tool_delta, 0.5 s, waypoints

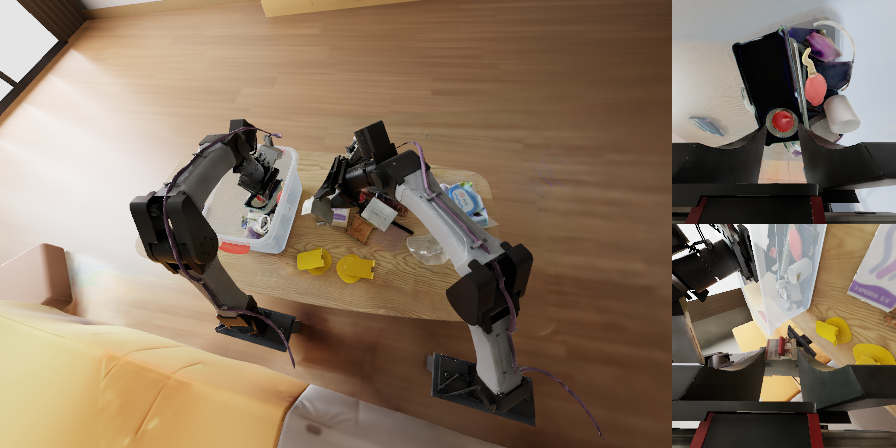R -90 510 309, -82 55 15, 53 84 -12, 44. L -323 622 414, -4 97 24, 88 15 -46, 47. Camera 728, -10 90 42, 99 11 0

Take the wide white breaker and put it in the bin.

R499501500500500500456 L503503474500499500501
